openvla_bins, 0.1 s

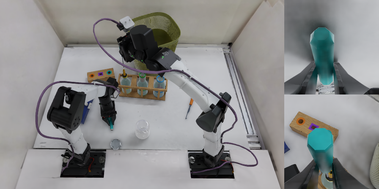R -85 -188 774, -62 -44 65, 75 -57 33, 15. L -168 150 985, 4 66 75, 98 -17 9, 15. Camera 940, -1 -50 -87

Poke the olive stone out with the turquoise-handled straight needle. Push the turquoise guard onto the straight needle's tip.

128 129 129 128 128 128 0 128 128 128 128 128 128 0
